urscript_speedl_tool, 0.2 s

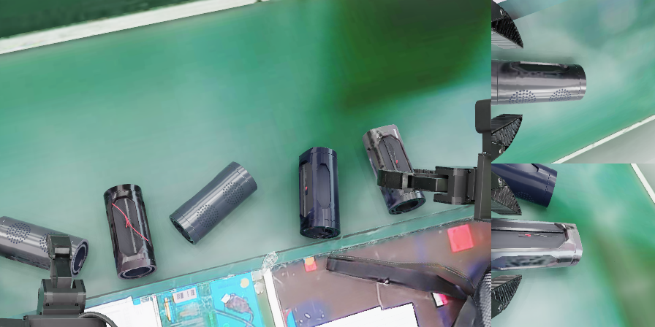R 256 941 409, -52 75 42, 85 47 21, 73. L -296 911 248, -36 65 66, 22 -63 74, 80. Camera 976, 0 91 42, 100 0 0

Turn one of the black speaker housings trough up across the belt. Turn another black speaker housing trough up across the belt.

speedl(in_tool([0.005, -0.004, -0.002, -0.01, -0.02, -0.04]), a=5) # right
rq_move(58) # right
speedl(in_tool([0.000, -0.004, 0.116, -0.02, -0.03, -0.02]), a=5) # left
rq_move(59) # left
